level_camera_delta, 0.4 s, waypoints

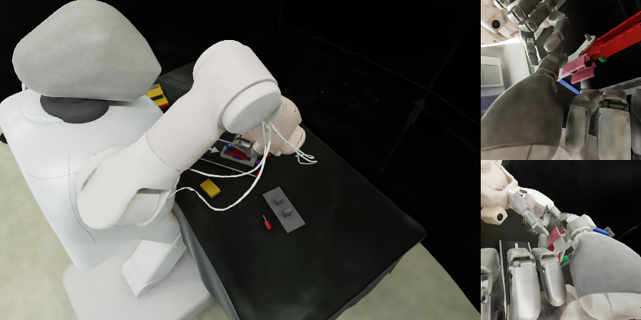R -31 695 684, -80 1 60, 3 -100 6, 34, tips -47 -75 200, -44 -117 198, -22 -78 97, -3 -80 91, 16 -85 80. L -38 735 736, 95 0 -30, 30 1 95, 39, tips -46 73 197, -45 121 197, -25 78 97, -3 80 93, 15 86 83. Camera 950, -1 79 61, 100 1 0

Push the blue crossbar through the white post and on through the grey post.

R502500503500500500502t500500500i500500500 L502501506500500500503t500501500i500499500m500500500
